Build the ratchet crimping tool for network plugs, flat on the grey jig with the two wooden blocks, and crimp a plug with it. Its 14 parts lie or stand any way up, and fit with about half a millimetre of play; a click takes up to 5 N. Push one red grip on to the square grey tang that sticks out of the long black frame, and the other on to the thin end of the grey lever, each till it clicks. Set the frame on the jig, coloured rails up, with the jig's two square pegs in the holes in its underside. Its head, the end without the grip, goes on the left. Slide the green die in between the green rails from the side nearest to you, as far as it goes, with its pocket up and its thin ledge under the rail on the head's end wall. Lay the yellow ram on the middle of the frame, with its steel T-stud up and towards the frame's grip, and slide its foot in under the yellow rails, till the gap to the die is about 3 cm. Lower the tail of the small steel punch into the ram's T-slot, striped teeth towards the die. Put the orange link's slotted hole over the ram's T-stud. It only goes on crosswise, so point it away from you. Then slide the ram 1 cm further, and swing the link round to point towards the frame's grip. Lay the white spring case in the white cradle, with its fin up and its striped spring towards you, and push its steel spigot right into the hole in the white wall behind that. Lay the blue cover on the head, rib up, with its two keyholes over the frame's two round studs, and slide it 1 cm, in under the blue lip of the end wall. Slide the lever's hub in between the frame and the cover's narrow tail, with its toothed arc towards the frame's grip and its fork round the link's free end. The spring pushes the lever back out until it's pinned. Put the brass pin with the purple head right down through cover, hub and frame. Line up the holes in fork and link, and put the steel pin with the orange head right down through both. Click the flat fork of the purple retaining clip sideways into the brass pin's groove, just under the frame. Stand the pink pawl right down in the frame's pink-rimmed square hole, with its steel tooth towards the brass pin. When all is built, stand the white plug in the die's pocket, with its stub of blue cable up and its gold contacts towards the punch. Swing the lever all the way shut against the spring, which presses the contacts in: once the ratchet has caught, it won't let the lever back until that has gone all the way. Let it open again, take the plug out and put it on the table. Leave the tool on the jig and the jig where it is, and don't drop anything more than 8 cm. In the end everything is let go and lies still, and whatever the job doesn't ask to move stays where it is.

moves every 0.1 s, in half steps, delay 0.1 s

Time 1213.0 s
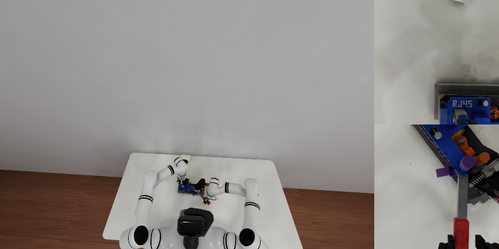C549 R537814332498600501567500574035e586714317 L490806358498600491600501491011e448710327

R503488504
hold
hold
hold
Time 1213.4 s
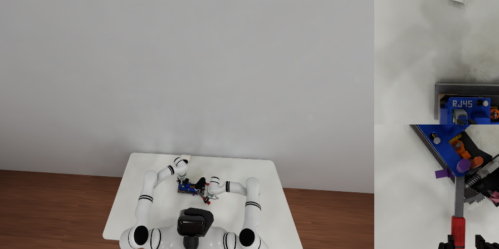C549 R537813332498600502567500574035e587712318 L490806358498600491600501491011e448710327

hold
L500492500
L500484502
L498478502
L500476502
L500474502
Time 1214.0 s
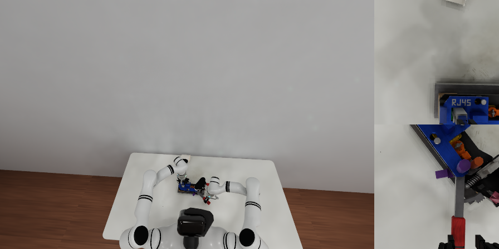C549 R537813332498600502567500574035e587712318 L490803358498600491600501491011e447708327

L500474502
L500460490500496498490
L501446478500492498490
L497468456500486498490
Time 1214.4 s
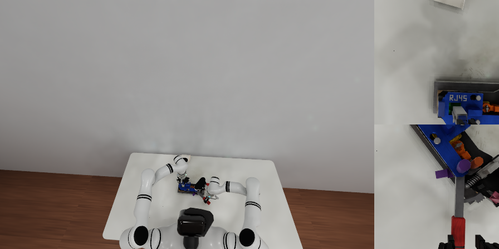C549 R537813332498600502567500574035e587712318 L490795356499600491600500494011e444705328

L497496440500478500490
L494512434498480500490
L495528444500484500490
L496544448500484500490e485512496
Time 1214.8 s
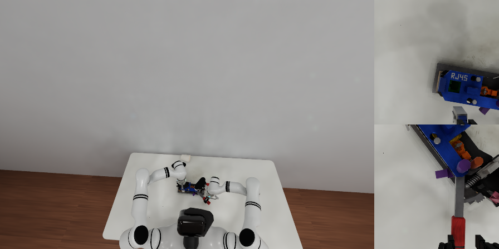C549 R537813332498600502567500574035e587712318 L490798343501600492599500511011e438705327

L497552446498486500490e491518495
L501528467500492498490
L502536471500494500490
L500548472500490500490
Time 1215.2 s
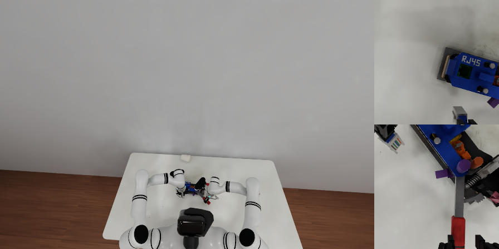C549 R537813332498600502567500574035e587712318 L490805337502600492598500518011e436708327

L500548464496492501490
L500540474
L501536482500496500490
L500530486
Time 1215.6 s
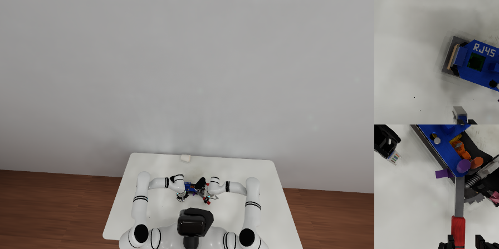C549 R537813332498600502567500574035e587712318 L490814332502600492597500523011e437713326

L500520488
L501516494
L499516496
L499516496
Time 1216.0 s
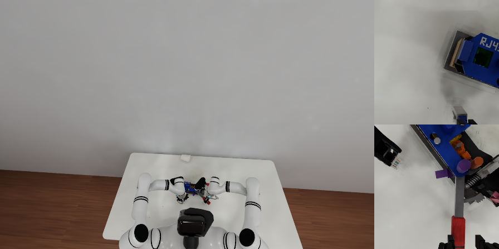C549 R537813332498600502567500574035e587712318 L490818331502600492597500523011e437716325

L497512496
L500512498
L498512500
L500514498
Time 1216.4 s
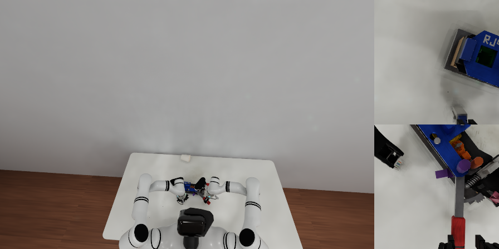C549 R537813332498600502567500574035e587712318 L490821331502600492597500523011e438718324

L498510498
L499504496
hold
hold
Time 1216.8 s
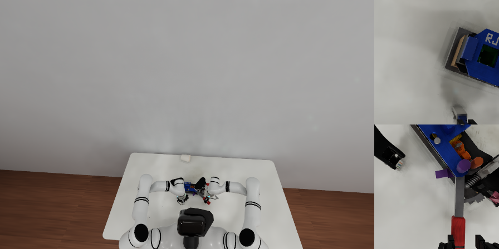C549 R537813332498600502567500574035e587712318 L490821331502600492597500523011e438718324

hold
L498500498498498500514
L498500498498498500512
L498500500500500500510
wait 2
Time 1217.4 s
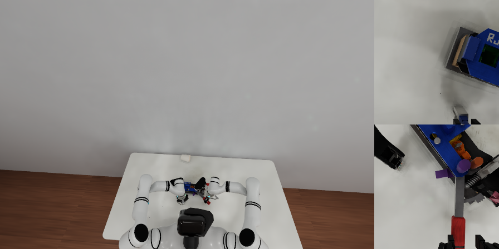C549 R537813332498600502567500574035e587712318 L490822331502600491597500523021e438718324

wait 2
L500488500
L500476500
L500454502
L500440502
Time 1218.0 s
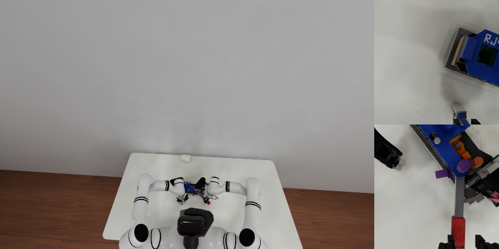C549 R537813332498600502567500574035e587712318 L490817330503600491597500524021e437715325

L499430504
L497426505
L497428505
L497432505
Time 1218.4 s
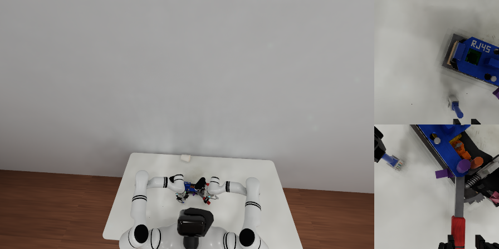C549 R537813332498600502567500574035e587712318 L490801330503600491597499524021e435707327

L497460505
L499488504
hold
hold
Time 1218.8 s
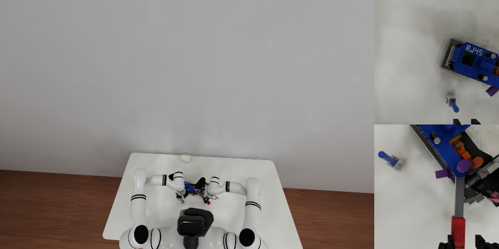C549 R537813332498600502567500574035e587712318 L490798331503600491597499524021e434704327

hold
hold
hold
hold
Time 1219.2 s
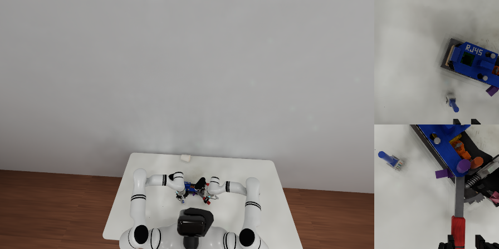C549 R537813332498600502567500574035e587712318 L490798331503600491597500524021e435704327

hold
hold
hold
hold
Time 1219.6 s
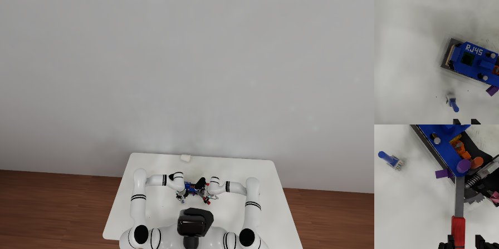C549 R537813332498600502567500574035e587712318 L490798331502600491597500524021e435704327

hold
hold
hold
hold
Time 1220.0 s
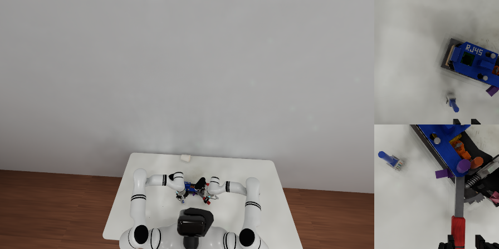C549 R537813332498600502567500574035e587712318 L490798331502600491597500524021e435704327

done
